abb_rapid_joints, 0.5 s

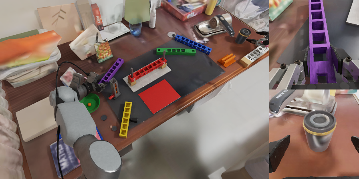R joints -148 -21 80 39 105 5 -44, 659 -680 77, 89 16 -42, 18 -98 1, 99. L joints 152 63 -80 -26 -94 1 59, 780 230 27, 43 -63 -64, -83 -56 0, 32. Camera 231 308 814, 47 -22 -86, -44 -90 -1
T_ROB_R: MoveAbsJ [-148.4,-20.6,79.5,39.1,104.7,5.5,-43.5], vmax, fine, tool0;
T_ROB_R: g_MoveTo 99.5;
T_ROB_L: MoveAbsJ [152.1,62.8,-79.6,-25.6,-94.3,1.2,59.1], vmax, fine, tool0;
T_ROB_L: g_MoveTo 31.9;

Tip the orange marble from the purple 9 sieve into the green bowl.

T_ROB_R: g_MoveTo 100.1;
T_ROB_L: MoveAbsJ [153.7,63.5,-79.8,-23.6,-94.6,0.4,59.6], vmax, fine, tool0;
T_ROB_L: g_MoveTo 55.7;
